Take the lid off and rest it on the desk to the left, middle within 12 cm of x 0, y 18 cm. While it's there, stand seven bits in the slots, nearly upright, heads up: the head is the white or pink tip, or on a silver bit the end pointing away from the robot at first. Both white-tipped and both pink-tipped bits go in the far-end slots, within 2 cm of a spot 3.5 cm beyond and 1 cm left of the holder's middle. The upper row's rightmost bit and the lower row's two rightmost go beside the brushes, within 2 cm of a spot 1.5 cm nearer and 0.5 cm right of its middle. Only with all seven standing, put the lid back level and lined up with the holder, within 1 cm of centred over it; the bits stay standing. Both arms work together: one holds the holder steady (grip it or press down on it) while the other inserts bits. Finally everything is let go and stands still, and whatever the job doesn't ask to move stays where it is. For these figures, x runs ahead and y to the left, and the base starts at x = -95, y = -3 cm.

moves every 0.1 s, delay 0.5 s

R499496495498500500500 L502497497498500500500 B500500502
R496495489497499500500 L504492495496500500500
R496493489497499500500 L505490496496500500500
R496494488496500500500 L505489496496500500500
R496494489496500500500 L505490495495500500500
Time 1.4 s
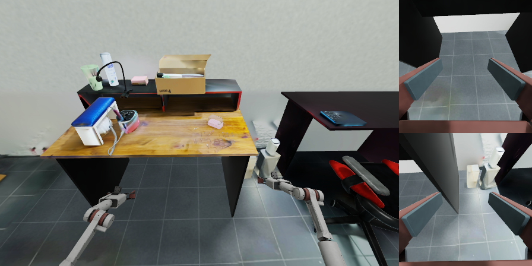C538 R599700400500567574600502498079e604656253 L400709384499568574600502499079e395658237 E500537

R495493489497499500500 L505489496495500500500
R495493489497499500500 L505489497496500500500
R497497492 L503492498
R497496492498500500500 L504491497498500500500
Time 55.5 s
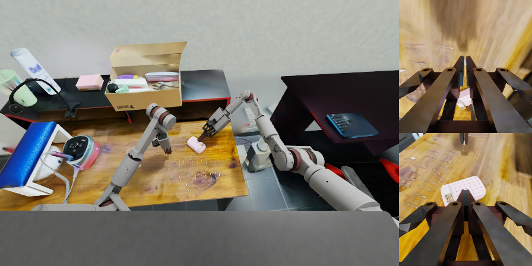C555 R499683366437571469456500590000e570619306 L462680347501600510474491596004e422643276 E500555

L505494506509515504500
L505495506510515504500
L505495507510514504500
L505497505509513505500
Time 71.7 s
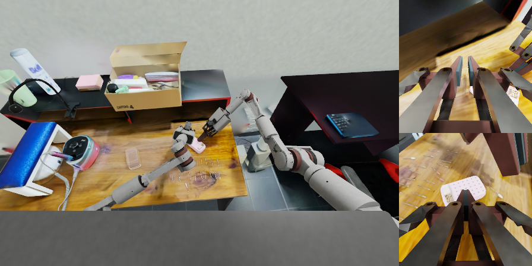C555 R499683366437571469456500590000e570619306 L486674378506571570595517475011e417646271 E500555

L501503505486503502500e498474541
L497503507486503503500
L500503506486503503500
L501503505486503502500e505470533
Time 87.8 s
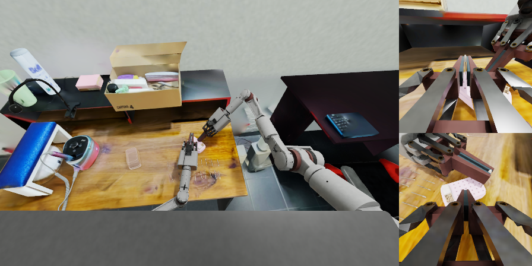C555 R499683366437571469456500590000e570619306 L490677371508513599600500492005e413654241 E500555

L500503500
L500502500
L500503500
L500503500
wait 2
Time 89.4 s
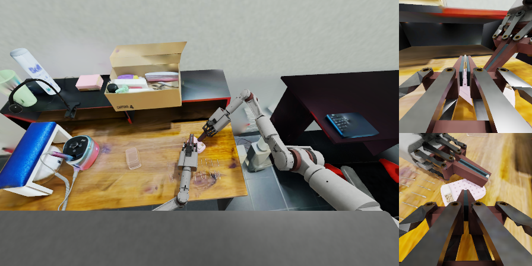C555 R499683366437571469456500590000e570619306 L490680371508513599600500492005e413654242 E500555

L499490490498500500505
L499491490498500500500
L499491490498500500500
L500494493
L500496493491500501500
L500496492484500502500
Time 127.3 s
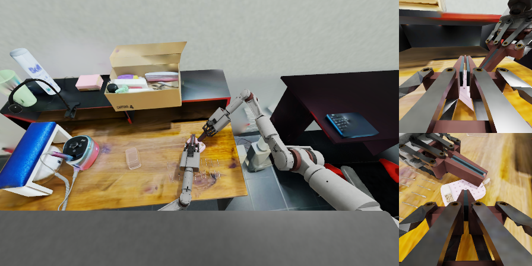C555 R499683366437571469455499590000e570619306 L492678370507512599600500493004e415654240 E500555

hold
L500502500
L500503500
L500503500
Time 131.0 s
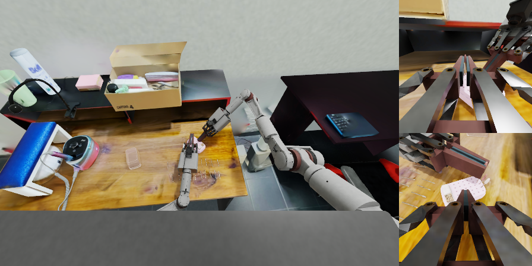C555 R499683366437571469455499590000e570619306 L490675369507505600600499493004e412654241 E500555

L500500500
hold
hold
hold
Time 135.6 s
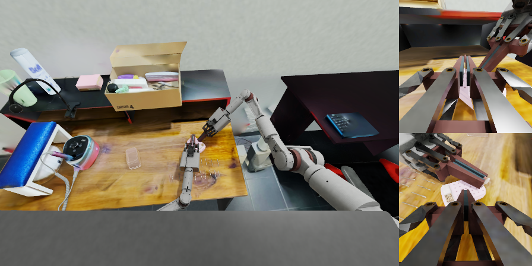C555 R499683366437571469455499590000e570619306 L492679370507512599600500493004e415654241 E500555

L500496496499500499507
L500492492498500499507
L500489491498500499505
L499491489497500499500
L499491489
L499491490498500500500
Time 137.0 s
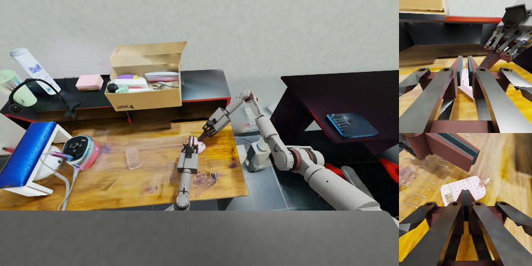C555 R499683366437571469455499590000e570619306 L490673362507523597600497494010e416654229 E500555

L499501489493499498500
L499501488492499498500
L499502486490499498500
L499501486490498497500e506499500
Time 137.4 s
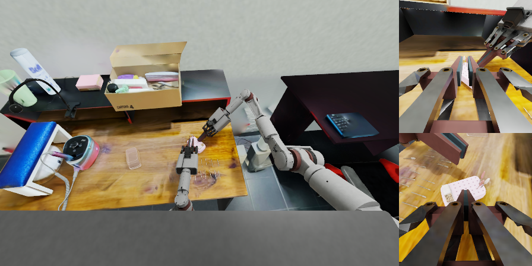C555 R499683366437571469455499590000e570619306 L489672357506536593600493496010e420653223 E500555

L499501490493498498500e501501505
L501501489493499498500
L499502487490499498500
L499501487490498498500
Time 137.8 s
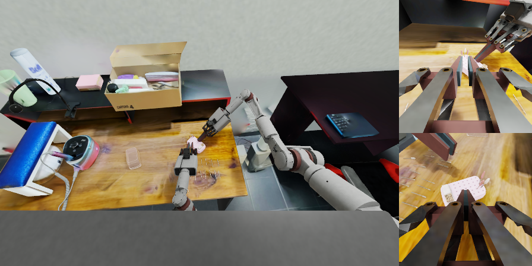C555 R499683366437571469455499590000e570619306 L489673352506548588599490498010e424652220 E500555

L499500490493498498500e503500507
L499501490493498498500e500501511
L499501487491498499500
L500500487490498498500
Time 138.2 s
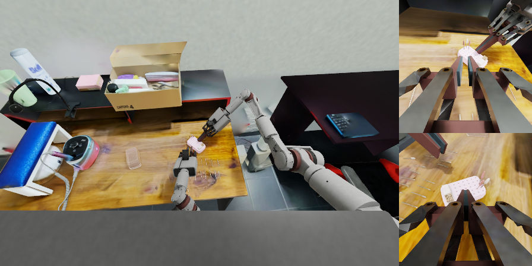C555 R499683366437571469455499590000e570619306 L488674347506559580599487502010e426651220 E500555

L500500490492499498500e503500510
L499501490492498498500e500502514
L499500489491498499500
L499500487491498499500
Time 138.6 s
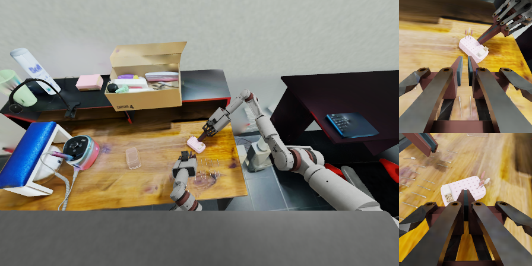C555 R499683366437571469455499590000e570619306 L487676341504569572599486508010e429651221 E500555

L500500490493498499500e501501513
L499501490492498499500e498502518
L499500490491498499500
L499501487491497498500
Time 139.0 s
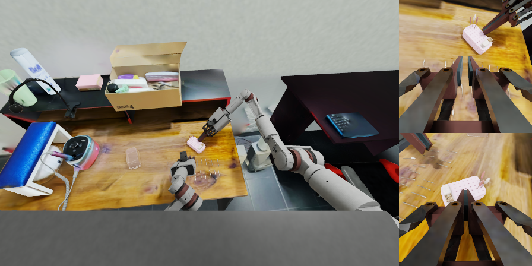C555 R499683366437571469455499590000e570619306 L487677335504579561598485513010e432650225 E500555

L499500490493498499500e498501515
L499501490492498499500e496502522
L498500490492498500500
L499500488491497500500
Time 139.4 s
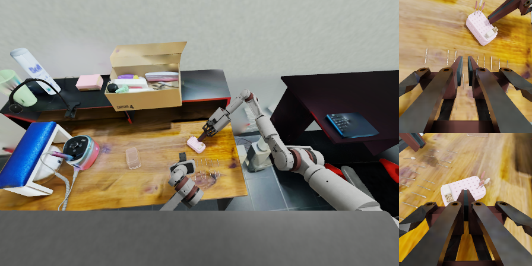C555 R499683366437571469455499590000e570619306 L487677330504586551597486518010e435650230 E500555

L500501490492498499500e499500517
L499500490492498499500e494501522
L497501489491497501500
L499501488491497500500
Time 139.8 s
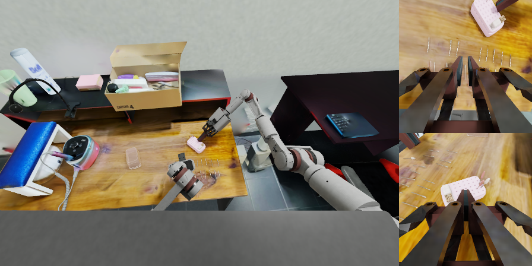C555 R499683366437571469455499590000e570619306 L486678324503592540596487523010e437649235 E500555

L500500490493498499500e496500516
L499501491493498500500e490501521
L497503493493498501500
L499503492493497500500
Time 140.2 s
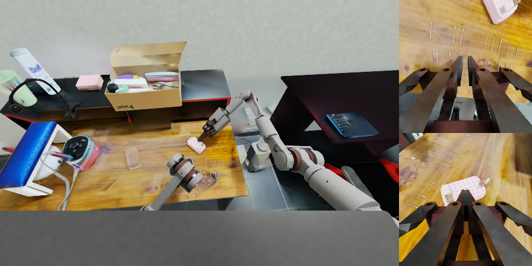C555 R499683366437571469455499590000e570619306 L485678319502596527595490528010e438649241 E500555

L499502491493498500500e495500513
L499502492494498500500e489501518
L498504498497499501500
L499505499
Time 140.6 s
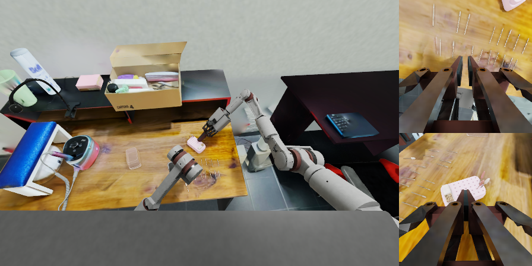C555 R499683366437571469455499590000e570619306 L484679315502599517594493532010e438648245 E500555

L499505498498500500500e488502510
L500505498e486502514
L498504501499500500500
L499505499
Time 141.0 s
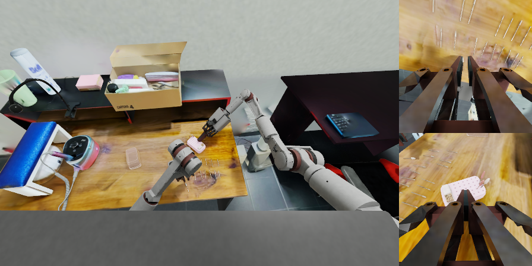C555 R499683366437571469455499590000e570619306 L485680311501600507593496536010e437648250 E500555

L501504499499499500500
L500504499e490500511
L500504499499500500500e487501514
L498504500499500501500
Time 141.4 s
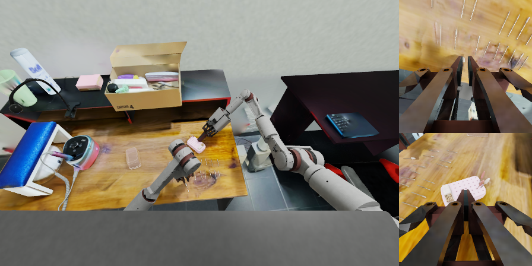C555 R499683366437571469455499590000e570619306 L484682311502600504593497536010e434648253 E500555

L499504499
L500504499499500500500
L500504499498500500500e492500509
L500504499e491500511
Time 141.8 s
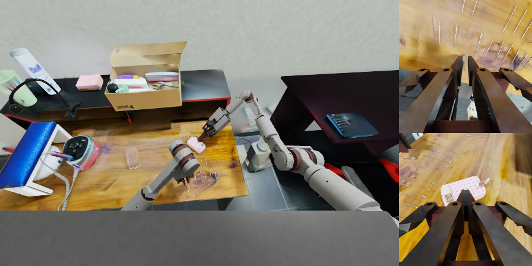C555 R499683366437571469455499590000e570619306 L484685310501600503593498538010e432649255 E500555

L498503501
hold
hold
hold
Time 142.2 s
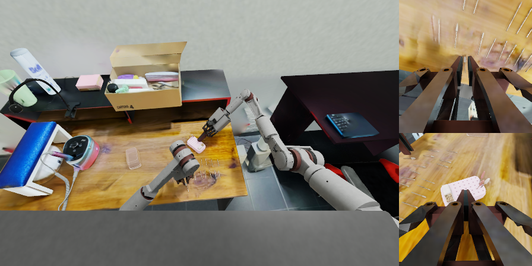C555 R499683366437571469455499590000e570619306 L484686309501600500593499538010e430649256 E500555

hold
L501502499499500500506
L501503499499501500506
L501504499
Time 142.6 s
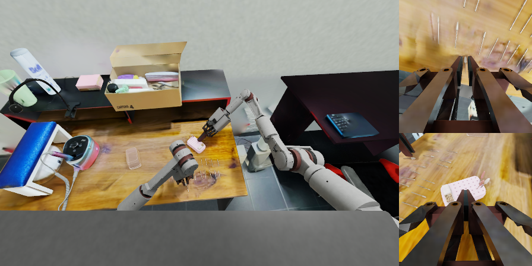C555 R499683366437571469455499590000e570619306 L484687310501600500592499538010e428649258 E500555

L501504499
L500504499500501500500e492500506
L500503499e491500507
L499502501
L500503500
L500504500500501500500
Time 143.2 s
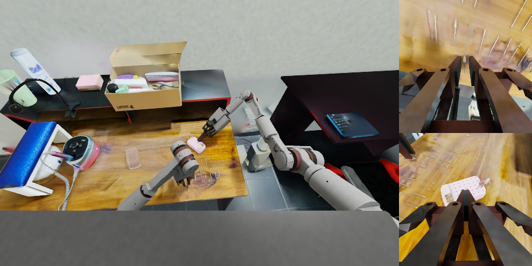C555 R499683366437571469455499590000e570619306 L485688309501600500593499537015e427649258 E500555

L500504500
L500504500
L500503500
hold
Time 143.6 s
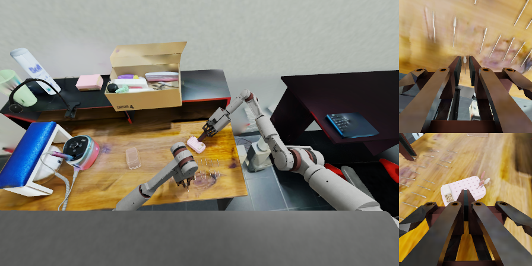C555 R499683366437571469455499590000e570619306 L484690309501600499593499536015e425649259 E500555

hold
hold
hold
L500500500500500500495
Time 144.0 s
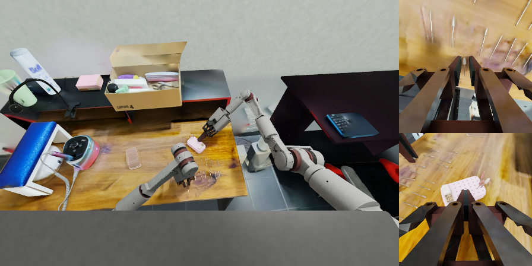C555 R499683366437571469455499590000e570619306 L485691309501600500593499536015e424649259 E500555

L500500500500500500495
L500500500500500500493
L500500500500501500494
L500500500500501500495
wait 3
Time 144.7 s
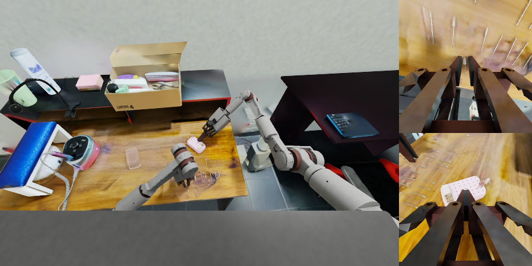C555 R499683366437571469455499590000e570619306 L484691310501600500593499536011e424649260 E500555

hold
L500495500500500500507
L500490500
L501487500
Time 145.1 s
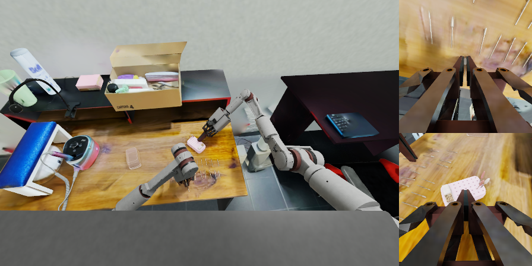C555 R499683366437571469455499590000e570619306 L485691310501600500594499535005e425649260 E500555

L501486501
L501492501
L501497501
hold
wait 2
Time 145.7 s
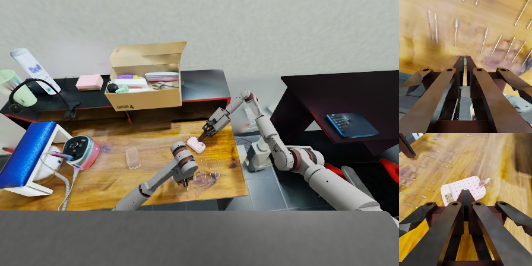C555 R499683366437571469455499590000e570619306 L484688309500600499594500535005e425649260 E500555

L500494500
L500488502501501500500
L501486503501502500500
L501485502501503500500
L501487502
L500491507502502500500
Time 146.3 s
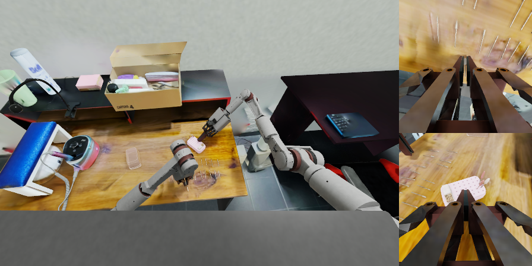C555 R499683366437571469455499590000e570619306 L484686309500600499594500535005e426648261 E500555

L500493512503502500500e494497514
L500493513503502500500e494496515
L499493514503502500500
L500493513503502500500
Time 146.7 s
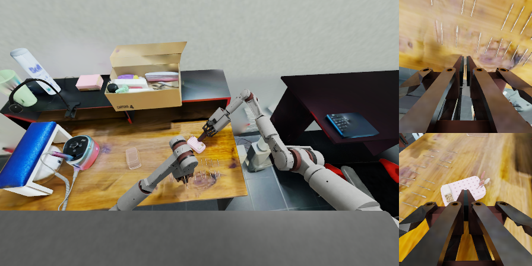C555 R499683366437571469455499590000e570619306 L484680310500600500595500533005e427647264 E500555

L500495513503502500500
L499497514504502500500
L499497514505502500500
L499497513505503500500
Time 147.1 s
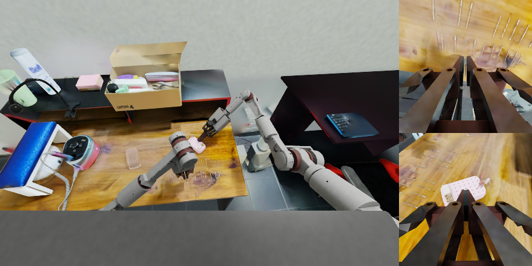C555 R499683366437571469455499590000e570619306 L484677315501600504596498529005e427646269 E500555

L500497514505503500500
L499497515506502500500
L499497514507502500500
L499499507503501500500
